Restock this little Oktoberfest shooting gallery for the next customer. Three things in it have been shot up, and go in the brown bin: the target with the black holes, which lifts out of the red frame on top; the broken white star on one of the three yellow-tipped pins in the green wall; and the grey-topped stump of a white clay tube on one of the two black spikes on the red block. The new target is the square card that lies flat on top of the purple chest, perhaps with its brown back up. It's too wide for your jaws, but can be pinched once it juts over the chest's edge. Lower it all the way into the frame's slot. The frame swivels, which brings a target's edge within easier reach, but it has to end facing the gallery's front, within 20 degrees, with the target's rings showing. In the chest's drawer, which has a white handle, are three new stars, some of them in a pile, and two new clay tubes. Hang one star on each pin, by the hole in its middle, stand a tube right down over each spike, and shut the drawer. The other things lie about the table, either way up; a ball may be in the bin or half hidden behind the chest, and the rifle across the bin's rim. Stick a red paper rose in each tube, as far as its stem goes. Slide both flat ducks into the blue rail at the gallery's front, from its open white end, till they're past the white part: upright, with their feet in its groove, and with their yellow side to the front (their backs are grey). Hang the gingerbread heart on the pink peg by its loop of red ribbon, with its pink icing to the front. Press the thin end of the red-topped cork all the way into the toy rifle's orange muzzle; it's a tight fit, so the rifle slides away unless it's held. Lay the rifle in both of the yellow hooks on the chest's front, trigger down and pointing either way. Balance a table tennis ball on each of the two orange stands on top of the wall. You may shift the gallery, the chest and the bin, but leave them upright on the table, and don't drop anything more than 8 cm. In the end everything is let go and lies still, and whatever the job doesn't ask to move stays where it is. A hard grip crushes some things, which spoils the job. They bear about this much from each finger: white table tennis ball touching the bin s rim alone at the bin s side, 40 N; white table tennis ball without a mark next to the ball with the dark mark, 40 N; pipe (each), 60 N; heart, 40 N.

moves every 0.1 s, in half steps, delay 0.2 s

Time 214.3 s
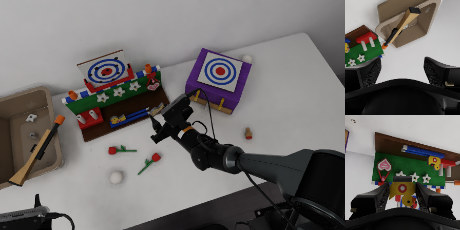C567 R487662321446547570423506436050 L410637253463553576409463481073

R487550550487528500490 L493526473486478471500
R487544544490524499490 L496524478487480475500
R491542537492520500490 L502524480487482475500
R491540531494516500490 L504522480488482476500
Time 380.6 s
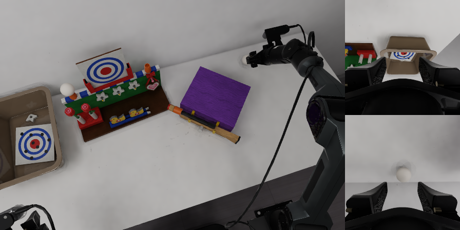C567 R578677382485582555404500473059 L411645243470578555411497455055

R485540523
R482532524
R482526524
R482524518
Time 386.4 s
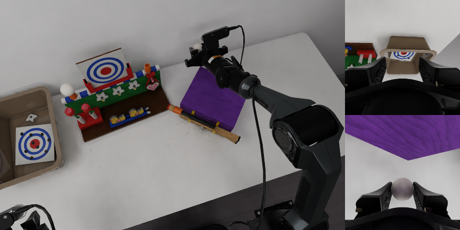C567 R520659380469548582407504463039 L411645243470578555411497455055

R421452472524490518500
R421452472524490518500
R421452470526488518500
R420452468526486516500
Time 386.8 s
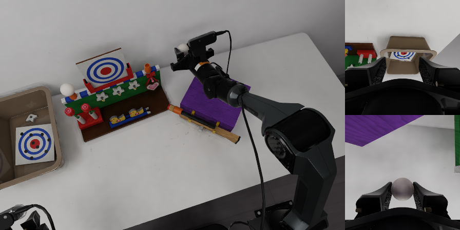C567 R507654375461536585409501458039 L411645243470578555411497455055

R422458467525484516500
R422464462523482515500
R425472459521480513500
R430478461519482512500
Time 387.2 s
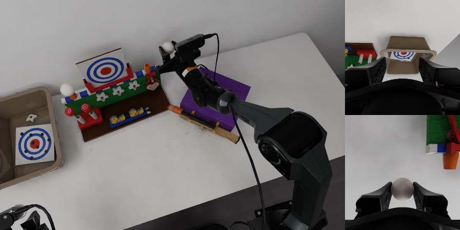C567 R492645370452518586413498451039 L411645243470578555411497455055

R440488463518484510500
R449498468514486508500
R458502473512486508500
R465506477509488505500
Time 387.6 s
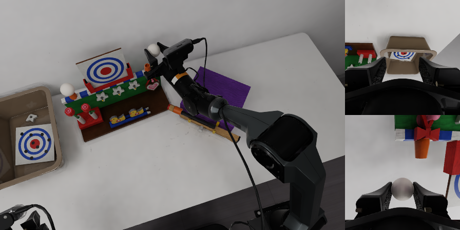C567 R482640364443505582418499443039 L411645243470578555411497455055

R475506484507492504500
R484514491503494503500
R490522497
R492526498
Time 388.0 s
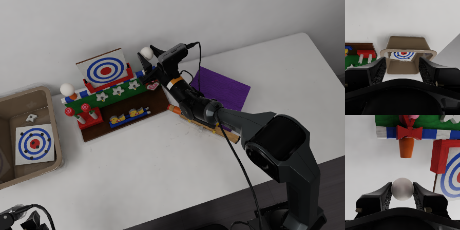C567 R477640360439500579421500439039 L411645243470578555411497455055

R494528500
R496528501
R496526499
R496518499
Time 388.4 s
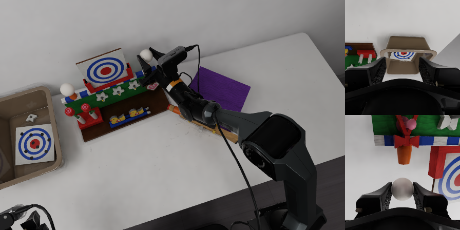C567 R477642360438499579421499438039 L411645243470578555411497455055

R496514499
R496508499
R496508499
R496508499
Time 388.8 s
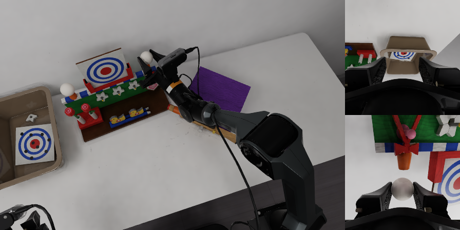C567 R477644360438499579421499438039 L411645243470578555411497455055

R496508499
R496508499
R498506499
hold
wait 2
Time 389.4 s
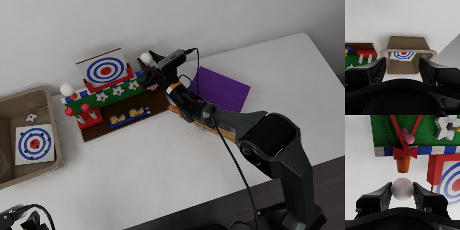C567 R476645360438499578422499438039 L411645243470578555411497455055

hold
R499504502501502498500
R499508502
R498512501
R499512502
R499512502
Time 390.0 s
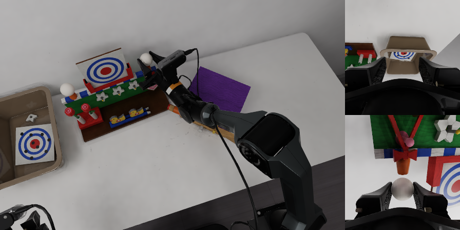C567 R476646360438500578422499438039 L411645243470578555411497455055

R499510502
R499506502
hold
hold
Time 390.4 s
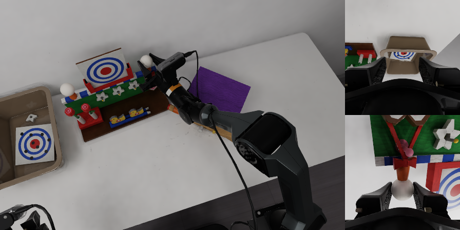C567 R476649360438499578422500438039 L411645243470578555411497455055

hold
R499500502500502500518
R499500502500502500518
R499500502500502500510
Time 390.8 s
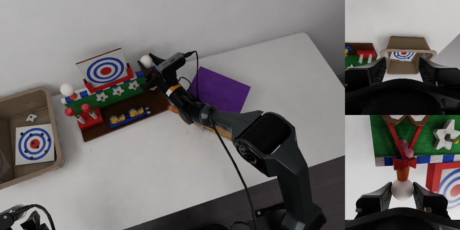C567 R476649360438499578422500438043 L411645243470578555411497455055

hold
R501496502
R499496502
hold
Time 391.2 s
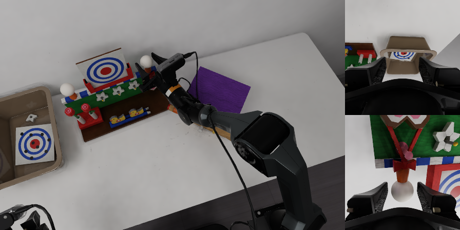C567 R476649360438500579421500438057 L411645243470578555411497455055

hold
hold
hold
hold
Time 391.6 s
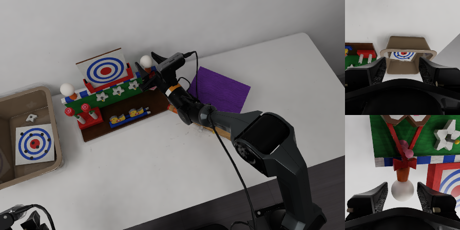C567 R476649360438499579421500438057 L411645243470578555411497455055

R517502478
R533504458
R553500443497500497500
R564486440495500496500
R560478447495500496500
R566476453490502493500
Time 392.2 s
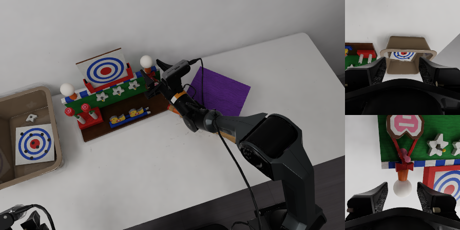C567 R481651354438503579421501438057 L411645243470578555411497455055

R573480457483504489500
R583484458477506485500
R563492471483504489500
R565500471481504488500
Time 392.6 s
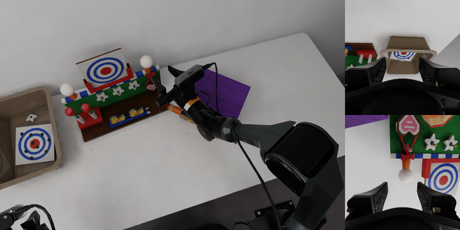C567 R491648345440511579421501439057 L411645243470578555411497455055

R573502465479506486500
R583502458476506482500
R564502469483506489500
R565506469483506489500
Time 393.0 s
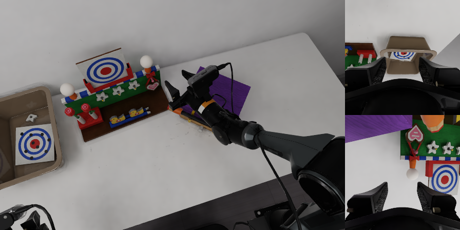C567 R502646340443524579419500442057 L411645243470578555411497455055

R572508463481508488500
R584508456477510485500
R564508467483508489500
R566510467483508489500
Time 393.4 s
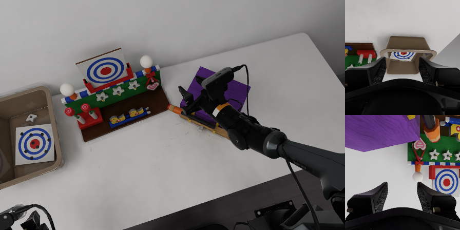C567 R512646335448535578417500445057 L411645243470578555411497455055

R575512464482510490500
R586512457478514489500
R565510465482510490500
R565510463482512490500
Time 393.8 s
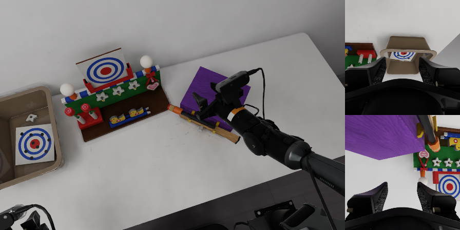C567 R523646329454545576414500449057 L411645243470578555411497455055

R574510461482514490500
R586512455480516490500
R565512463483514493500
R566510461483514493500
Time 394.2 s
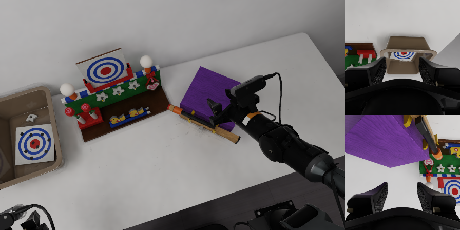C567 R531646324460553575412500453057 L411645243470578555411497455055

R573506459483518493500
R585506452479522492500
R565508463483518493500
R566506459486518492500
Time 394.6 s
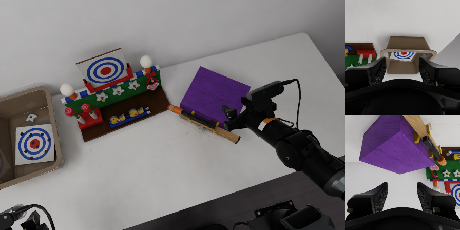C567 R544646318469562572408499461057 L411645243470578555411497455055

R574504455485520494500
R584502450483524493500
R564504461485518494500
R558508453485518495500
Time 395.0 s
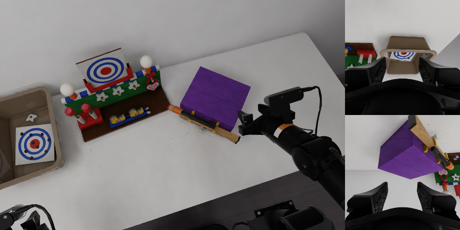C567 R554645312478568570404499471057 L411645243470578555411497455055

R560506447485518495500
R560506445485520495500
R550510450487516496500
R538514455488514497500
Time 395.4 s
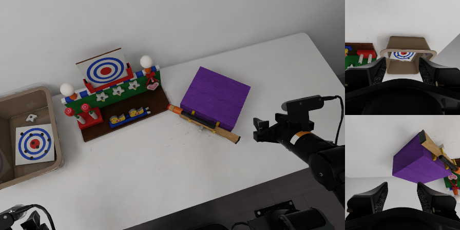C567 R563644306486573567402500479057 L411645243470578555411497455055

R529516459490510497500
R523518463490510497500
R522516469490508497500
R521514473492508498500
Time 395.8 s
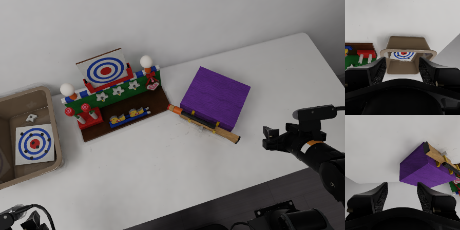C567 R569645299492576564401501486057 L411645243470578555411497455055

R520514475492508498500
R518514476494506498500
R518514476494506498500
R515514477494506498500
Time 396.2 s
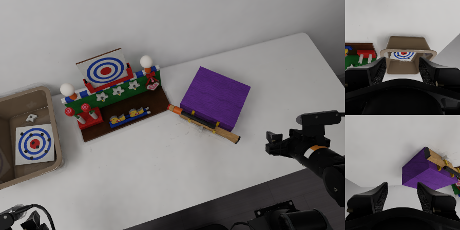C567 R571646295494579562401501489057 L411645243470578555411497455055

R511512483494504498500
R508512488496504499500
R507510490
R507508492
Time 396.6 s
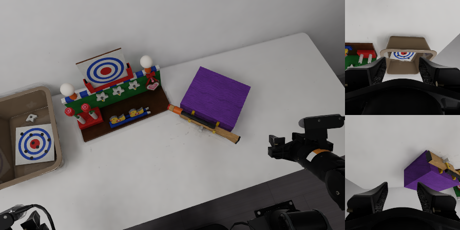C567 R572646293496580560400502491057 L411645243470578555411497455055

R506508493
R506508493
R506508493
R506504495
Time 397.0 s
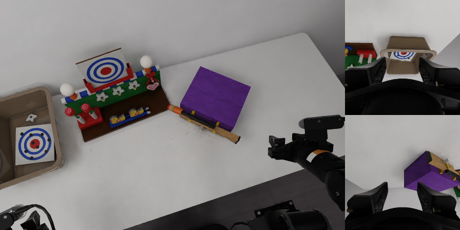C567 R572647293496580560400502491057 L411645243470578555411497455055

R503502497
hold
hold
hold
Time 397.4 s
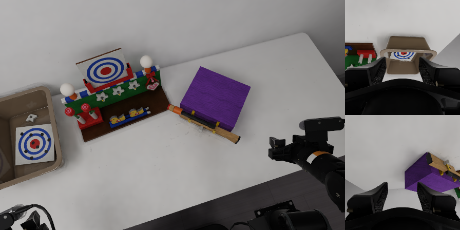C567 R573647292496580560400501492057 L411645243470578555411497455055

hold
hold
hold
hold
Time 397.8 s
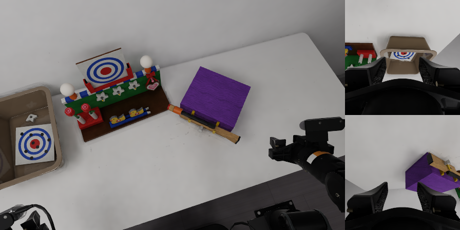C567 R573647292497580560400502492057 L411645243470578555411497455055

hold
hold
hold
hold
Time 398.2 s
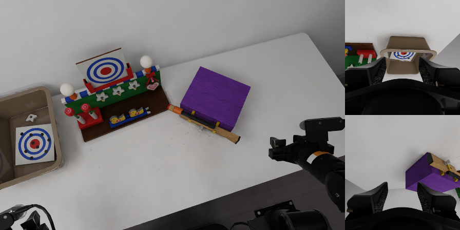C567 R573647292497580560400502492057 L411645243470578555411497455055

hold
hold
hold
hold
